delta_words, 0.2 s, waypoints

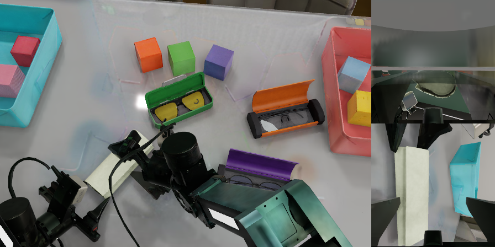R -135 693 289, -81 44 39, -36 -90 25, 97. L -204 752 239, 56 42 71, -79 1 61, 63. Camera 762, 0 87 48, 100 0 0

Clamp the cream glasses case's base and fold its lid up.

R left 6 down 2 away 3 tipaway 0 close 1 L close 13
